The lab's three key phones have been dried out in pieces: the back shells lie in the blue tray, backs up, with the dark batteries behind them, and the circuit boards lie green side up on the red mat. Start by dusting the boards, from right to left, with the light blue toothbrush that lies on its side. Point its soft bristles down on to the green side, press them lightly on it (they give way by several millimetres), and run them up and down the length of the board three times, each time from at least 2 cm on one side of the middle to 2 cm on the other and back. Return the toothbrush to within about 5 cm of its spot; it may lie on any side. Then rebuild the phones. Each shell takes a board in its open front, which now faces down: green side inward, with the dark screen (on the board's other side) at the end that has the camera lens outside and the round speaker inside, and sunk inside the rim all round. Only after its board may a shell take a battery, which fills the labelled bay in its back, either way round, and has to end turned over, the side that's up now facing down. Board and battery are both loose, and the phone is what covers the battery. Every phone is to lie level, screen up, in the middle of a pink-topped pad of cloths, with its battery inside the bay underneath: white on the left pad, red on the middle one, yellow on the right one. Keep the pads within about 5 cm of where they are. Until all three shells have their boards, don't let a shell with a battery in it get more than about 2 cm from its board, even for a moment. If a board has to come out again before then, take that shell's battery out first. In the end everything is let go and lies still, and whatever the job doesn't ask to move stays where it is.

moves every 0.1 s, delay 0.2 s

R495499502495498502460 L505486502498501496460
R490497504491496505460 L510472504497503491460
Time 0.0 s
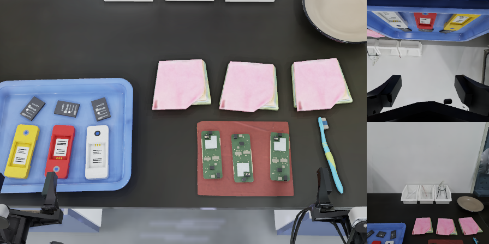C568 R573672297497515599400503497085 L427678297502524597400505501084

R487495506487495506460 L514460505496504488469
R485487508488495507460 L517454508496505486488
R483480510489495507462 L518455510495505485500
R482480511489494507479 L519458511494505484500
R481482513488494507500 L520459513494505484500
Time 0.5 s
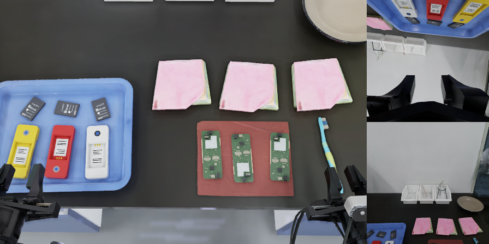C568 R569675299490531595401495491012 L430667298508528596401514504040

R480484514488495507500 L522460515493505484500
R479484515488495507500 L523460515493506485500
R478485516488495507500 L524461517493506485500
R476486516488495508500 L526462518493506485500
R475488517488495508500 L526464518493506485500
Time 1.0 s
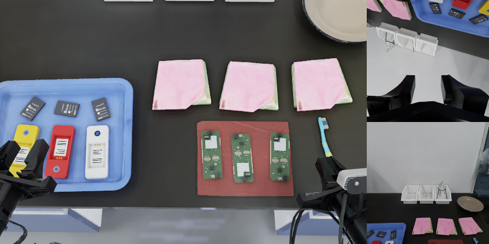C568 R561674302480548586402485485000 L437651304519535592405532508040

R473490517487495507500 L528465519493506485500
R471491518487494506500 L530466519493506485500
R471492517487494506500 L531466519492506486500
R469494517487495507500 L531468519492506486500
R467495517487494507500 L532469520492506486500
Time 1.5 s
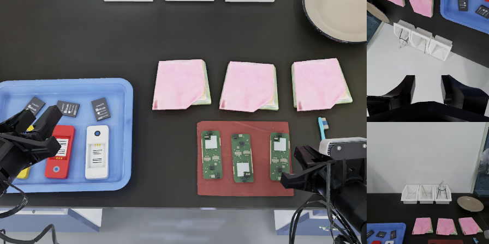C568 R552675307470562572405474483000 L447638312531540586412547510040

R466496516487494507500 L533470519492506487500
R464498515487494507500 L536471518492507486500
R462500514486494507500 L537473518491507486500
R462500514486494507500 L537472516492507486500
R460502512486494507500 L539473515492507487500
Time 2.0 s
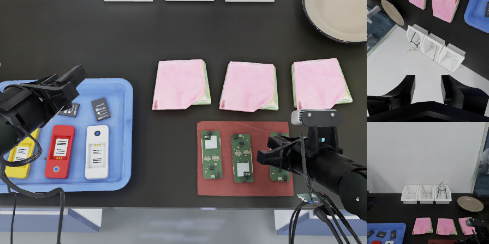C568 R540680313462574555408464484000 L458630323542546578421560507040

R458504511486494507500 L541474514492508487500
R458505509486494507500 L541475512492508487500
R457506507486494507500 L542476510492508487500
R456507505485493508500 L542477508492508487500
R457506503486493508500 L540477505492508487500
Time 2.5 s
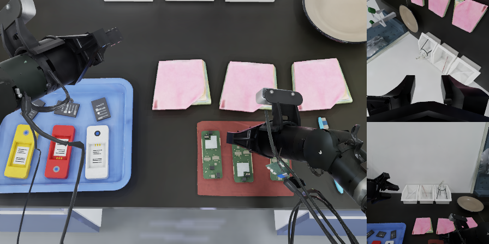C568 R527688319456582537411457489000 L472625335553550568429570503040

R466498500490494507500 L531478498495507489500
R469495498492495507500 L519478490498505492500
R472492497493495507500 L511477484500504494500
R473492496493495507500 L507476482502503494500
R475489495494495507500 L505477482502503495500
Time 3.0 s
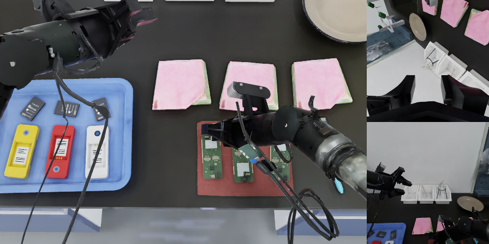C568 R516697321452585522412452493000 L483625342560553560435576498040

R477487495495495507500 L505477483502503495500
R479484495495495507500 L504477483502503495500
R480482494496495507500 L504479484503503495500
R481481494496495507500 L502484488502502496500
R481481494496495507500 L501491493
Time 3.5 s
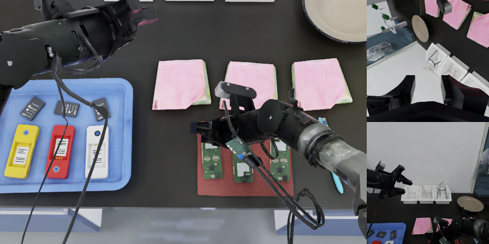C568 R511702322451585516413451496000 L484623340562552559437577499040

R481481494496495507500 L501498498
R483479493497495507500
R486477493498495506500
R487475493499495506500
R488474493499496506500
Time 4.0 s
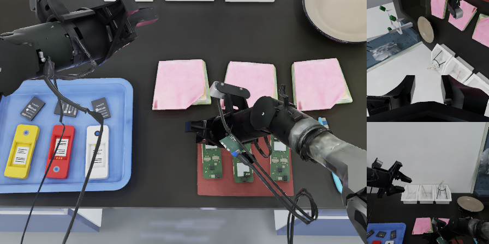C568 R508705322450586513414450498000 L485619337564549559439579501040

R488474493499496506500
R489474493499496506500
R491477493499496506500
R493483494499497504500
R496490495499498503500
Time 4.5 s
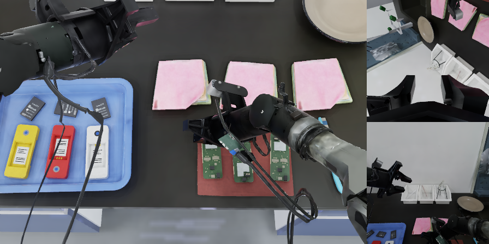C568 R506702322448585511415448496000 L485619337564549559439579501040

R499496497
hold
hold
hold
hold
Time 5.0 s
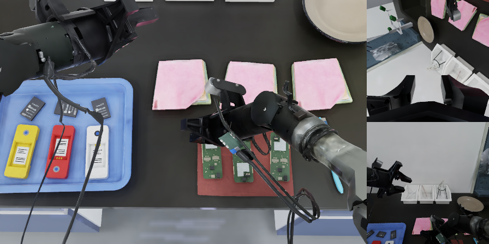C568 R505698321445583510417445494000 L485619337564549559439579501040

R501502500
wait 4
R510511506499500498500
R517519512499501496500
R521523514499501496500
R514526509497500496500
R507525504496499496500
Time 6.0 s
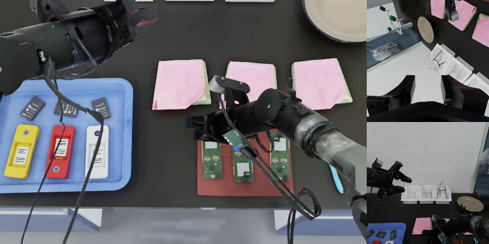C568 R508700323446583510416446495000 L485619337564549559439579501040

R502522501495499497500
R500518501496500497500
R500514503498500498500
R499511503498500498500
R499509503
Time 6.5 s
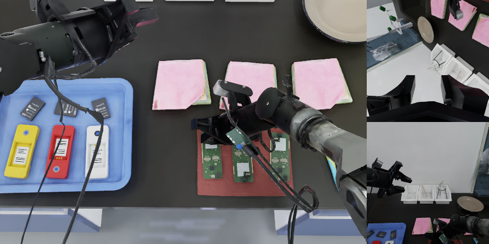C568 R511709324449586505414449498000 L485619337564549559439579501040

R499509503499500499500
R499509503499499499500
R499510503499499499500
R500510502
R501509501
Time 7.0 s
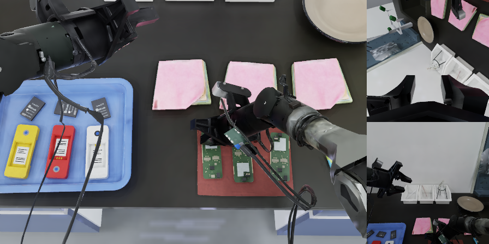C568 R511711324450586504414450499000 L485619337564549559439579501040

R501509500
R501509500
R501509500
R501509500
R501509500
R501509500
R501508500
R501506500
R501506503
R502506505
R502506504
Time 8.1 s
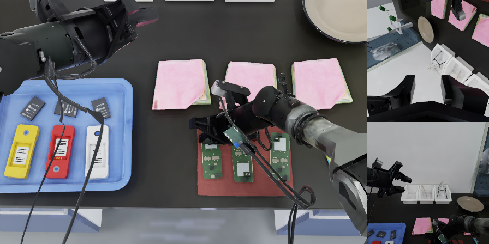C568 R510711325449586504414449499000 L485619337564549559439579501040

R503506506
R503506508
R504506507
R504506504
R504506502
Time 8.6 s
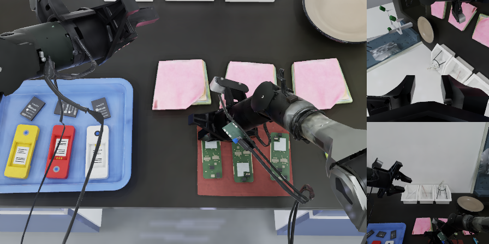C568 R509711327449586503414449499000 L485619337564549559439579501040

R505506502
R505506502
R505506502
R504506501
R504505501
R504506505
R504506509
R504506513
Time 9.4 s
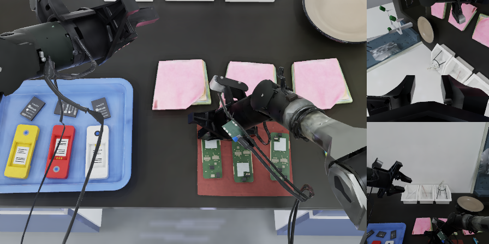C568 R509711327449586502414449499000 L485619337564549559439579501040

R504506514
R505507514
R505507514
R505507510
R505507506
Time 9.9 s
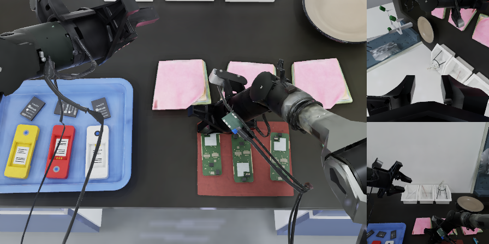C568 R509711331449586501414449499000 L485619337564549559439579501040

R511493501503501499500
R518478498506501500500
R529480491506501500500
R532481487505500500500
R529487486504499501500
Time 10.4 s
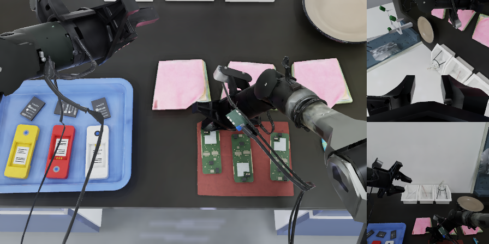C568 R513710332449586504414449500000 L485619337564549559439579501040

R518490491503499501500
R513493491
R510494490
R510495489
R509495490
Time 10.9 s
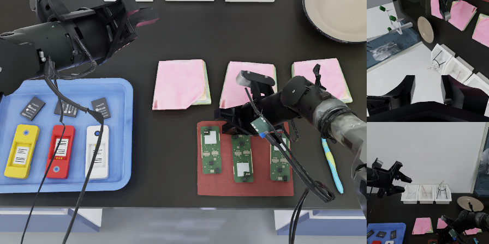C568 R523707328450586506413450497000 L485619337564549559439579501040

R507495492
R506495493
R505496493
R505496493
R504496493
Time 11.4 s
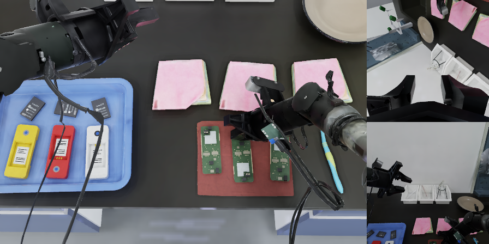C568 R528707325450586507413450497000 L485619337564549559439579501040

R502496495
R500496496
R498496497
R498496497
R498496497
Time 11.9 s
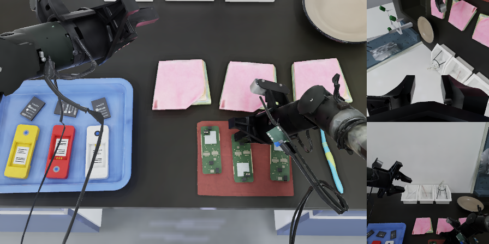C568 R530707324450586507413450496000 L485619337564549559439579501040

R498496497
R498497497
R498498498
R499499498
R499500498
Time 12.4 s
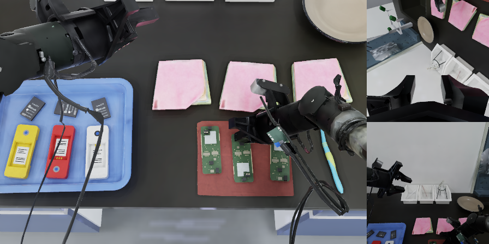C568 R529706324449586508414449497000 L485619337564549559439579501040

R499500498
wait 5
R497503485496499495500
R495506471493499490500
R495507469492499490500
R499509465493499487500
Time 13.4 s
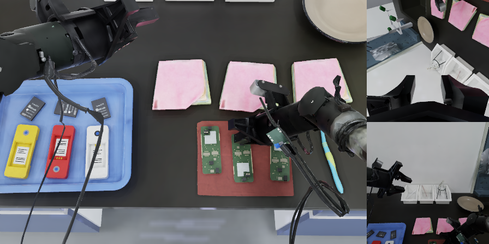C568 R529706322450587506413451497000 L485619337564549559439579501040

R502510464494499484500
R503508473497500487500
R506507476499501486500
R508507478501501486500
R507506482501501487500
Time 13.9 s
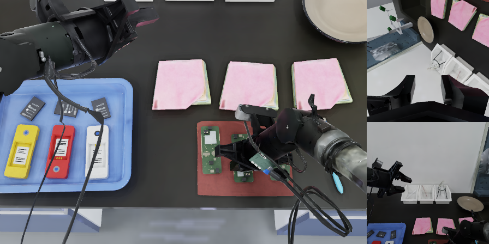C568 R527708307465594496406465500000 L485619337564549559439579501040

R508506486503501487500
R508505490505501488500
R508505491505501489500
R507505494505500491500
R507505496506500492500
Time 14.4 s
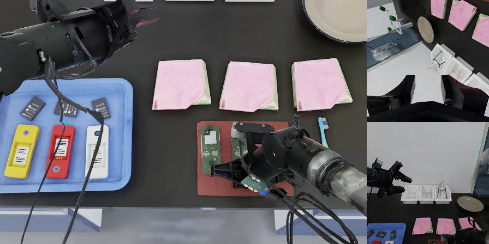C568 R528709298480598496402480501000 L485619337564549559439579501040

R506504498506500493500
R506504498507500493500
R506503499508500493500
R505503501508500493500
R504504505506499495500
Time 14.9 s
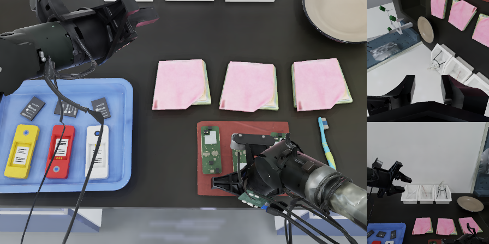C568 R530709293489599500401489502000 L485619337564549559439579501040

R502504507505499497500
R501504507504498498500
R501504507504498499500
R501504508504498499500
R501504507503498499500
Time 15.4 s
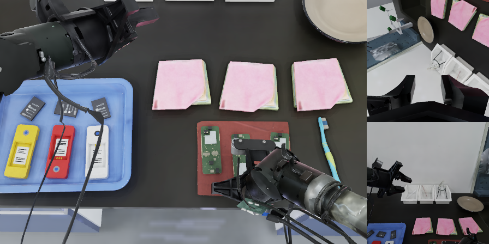C568 R531708292493600503400493502000 L485619337564549559439579501040

R500503505
R500503502
R500502501
hold
hold
